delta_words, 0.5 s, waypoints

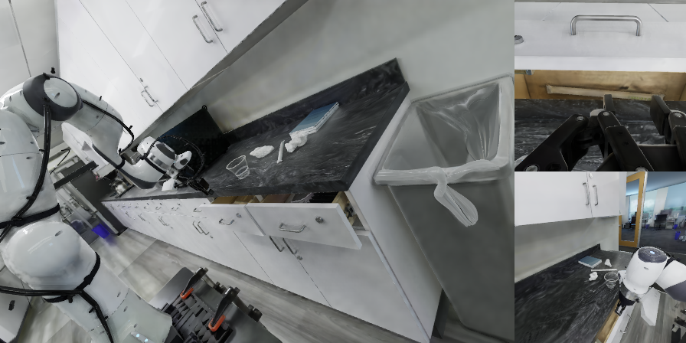R -448 304 1017, 19 97 18, -71 1 70, 41. Camera 324, -19 31 93, 85 53 0

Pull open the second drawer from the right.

R right 11 down 38 away 10 tipaway 0 close 1
